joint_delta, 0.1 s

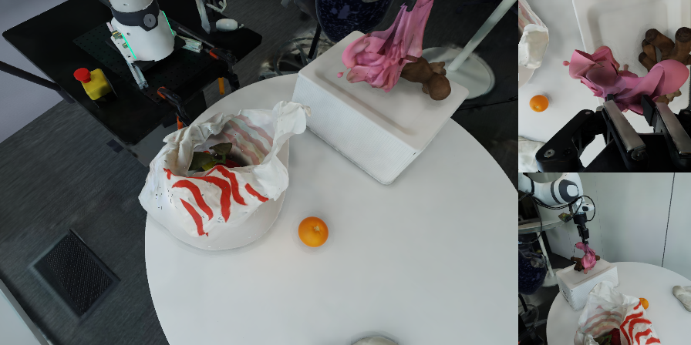R joints 18 18 2 -93 -3 114 37, 629 212 380, 4 -2 -100, 29 96 -1, 39. Camera 723 -310 614, -30 34 -89, 75 66 0

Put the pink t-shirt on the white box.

R499529508544517468489461
